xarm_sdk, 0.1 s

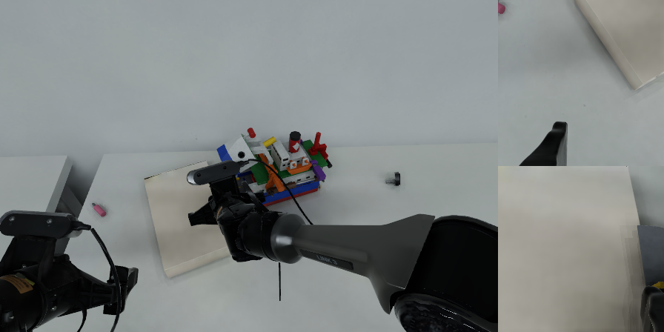R 426 102 72, 73 23 -64, 33 -94 3, 10. L 225 259 174, 60 -9 -79, -14 -99 0, 97. Camera 37 36 585, 68 1 -73, -1 -100 -3
right.set_servo_cartesian([426.1, 101.9, 71.9, 176.9, -50.2, 21.7])
right.set_gripper_position(83)
left.set_servo_cartesian([225.1, 259.3, 173.5, 179.7, -37.5, -7.7])
left.set_gripper_position(829)

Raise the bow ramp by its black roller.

right.set_servo_cartesian([431.2, 87.2, 91.7, 173.6, -50.0, 23.7])
right.set_gripper_position(0)
left.set_servo_cartesian([225.1, 259.3, 173.3, 179.7, -37.5, -7.7])
left.set_gripper_position(838)
